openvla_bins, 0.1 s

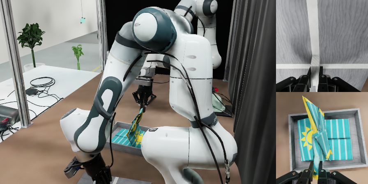R 25 92 1404, -11 98 14, -90 -16 42, 12. L -110 386 1000, 37 89 25, 23 -35 91, 15. Camera 758, 0 -93 -36

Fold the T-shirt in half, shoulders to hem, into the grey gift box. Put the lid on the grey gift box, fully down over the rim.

123 129 131 126 128 114 0 128 128 128 128 128 128 1
